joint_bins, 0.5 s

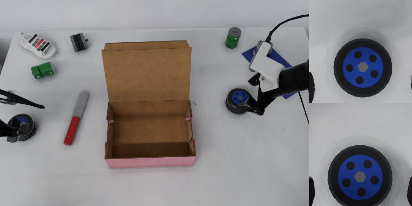R joints -6 108 -66 41 47 -94, 393 -235 65, 26 43 -86, 87 -50 1, 83. L joints 32 87 -43 -41 37 75, 300 389 79, 48 -13 -87, -25 -97 1, 88. Camera 5 1 706, 49 2 -87, 1 -100 -2

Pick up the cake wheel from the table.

128 128 128 128 128 128 241 121 147 136 98 105 158 255
